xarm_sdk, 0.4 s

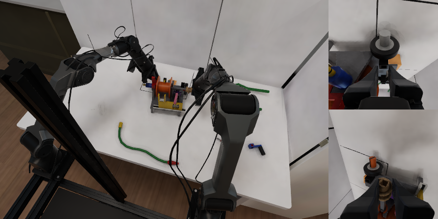R 443 -158 106, 34 29 -90, -91 -15 -39, 24. L 484 39 87, 7 -49 -87, 99 13 1, 18. Camera -159 -195 799, 55 16 -82, 29 -96 0
right.set_servo_cartesian([442.6, -157.6, 106.3, -156.3, 12.1, -75.4])
right.set_gripper_position(205)
left.set_servo_cartesian([483.6, 39.4, 86.7, 179.5, 30.0, 97.2])
left.set_gripper_position(152)

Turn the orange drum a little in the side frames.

right.set_servo_cartesian([441.0, -145.9, 108.1, -156.0, 12.1, -75.5])
right.set_gripper_position(0)
left.set_servo_cartesian([483.8, 38.5, 81.7, 179.6, 30.0, 97.2])
left.set_gripper_position(0)
